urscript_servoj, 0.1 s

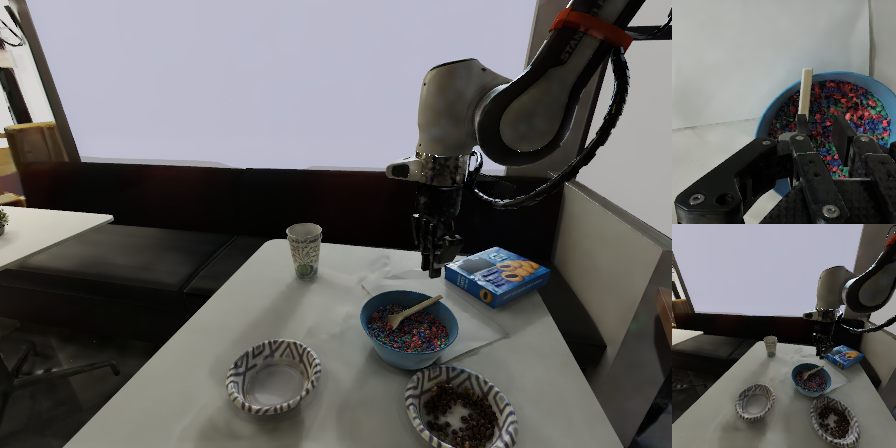R joints -38 19 34 -139 -25 154 -33, 482 -2 146, -1 0 -100, -77 64 1, 24. Camera 320 531 466, 53 -75 -39, -82 -57 -2
servoj([-0.6636, 0.3362, 0.6011, -2.4316, -0.4378, 2.6839, -0.5825])
rq_move(185)

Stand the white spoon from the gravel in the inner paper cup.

servoj([-0.6225, 0.4156, 0.5499, -2.3981, -0.5218, 2.7142, -0.5198])
